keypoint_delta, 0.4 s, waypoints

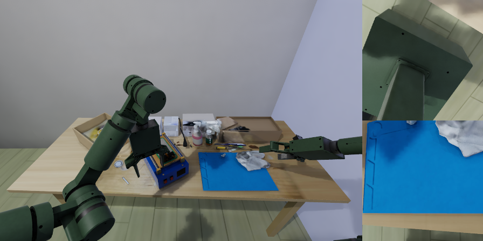R 350 481 434, -34 74 58, 91 42 0, 85. L -121 505 373, -1 100 -1, 88 1 47, 85. Base. Camera 696, 0 59 81, 100 1 0

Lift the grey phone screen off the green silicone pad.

R500500500 L500500500500500500500500500 B520498500
